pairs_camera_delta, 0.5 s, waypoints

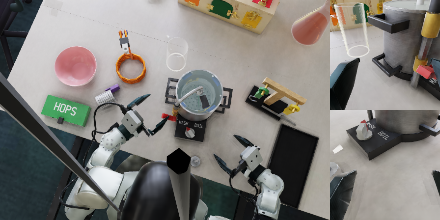R 189 113 891, -66 -58 48, 73 -63 24, 82. L -24 -8 868, 76 -62 20, 64 75 -15, 82. Camera 936, 0 -20 -98

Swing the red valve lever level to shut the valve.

L: position x=-13 y=-2 z=+14 rotation rx=-0.1 ry=-0.2 rz=-0.7
